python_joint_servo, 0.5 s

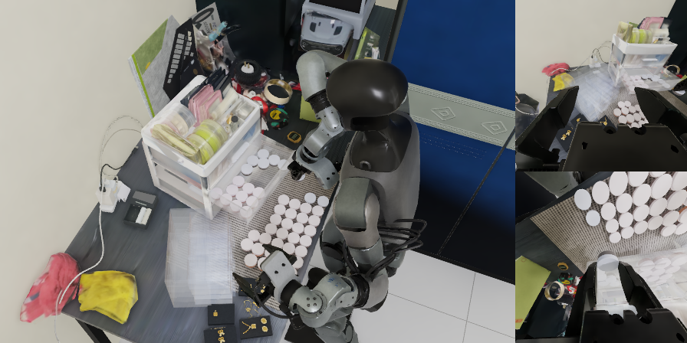R joints -112 -27 108 -52 1 68 58, 171 -40 127, 23 -8 -97, 35 94 0, 28. L joints 11 17 78 -42 -24 50 -83, 157 277 231, 90 -36 -24, -36 -93 5, 82. Camera -49 713 1239, 23 -53 -82, -91 -40 0
right.servo_j([-1.950, -0.468, 1.881, -0.914, 0.020, 1.190, 1.021])
right.gripper.move(0.028)
left.servo_j([0.187, 0.293, 1.360, -0.730, -0.411, 0.880, -1.447])
left.gripper.move(0.082)

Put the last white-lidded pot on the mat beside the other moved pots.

right.servo_j([-1.699, -0.310, 2.180, -0.643, -0.113, 1.160, 0.788])
right.gripper.move(0.018)
